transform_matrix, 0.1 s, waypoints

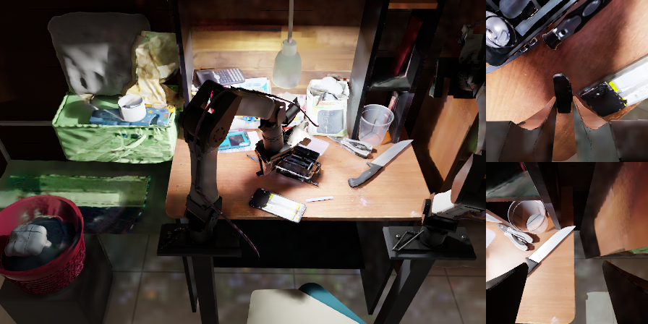R 274 -348 314, 84 3 -55, 1 -100 -3, 87. L 223 131 57, 10 -14 -99, -89 -45 -2, 18. Camera -697 184 1033, 70 1 -72, 2 -100 0
right matrix: 0.550 0.014 0.835 0.274 -0.014 -1.000 0.025 -0.348 0.835 -0.026 -0.549 0.314; gripper: 0.087
left matrix: 0.436 -0.895 0.097 0.223 -0.884 -0.446 -0.142 0.131 0.170 -0.023 -0.985 0.057; gripper: 0.018

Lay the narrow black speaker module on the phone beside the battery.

right matrix: 0.549 0.014 0.836 0.274 -0.014 -1.000 0.026 -0.348 0.836 -0.025 -0.548 0.315
left matrix: 0.622 -0.776 0.099 0.187 -0.768 -0.630 -0.113 0.114 0.151 -0.006 -0.989 0.048; gripper: 0.013
